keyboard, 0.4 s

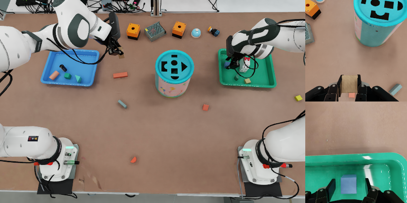R 454 995 635, -21 98 2, 11 0 99, 61. L -178 762 571, 40 91 7, 17 0 -99, 30. Camera 1024, -2 93 36, 100 2 0

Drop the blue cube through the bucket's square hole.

R> x3 L> d54 r12 s17 e3 x30
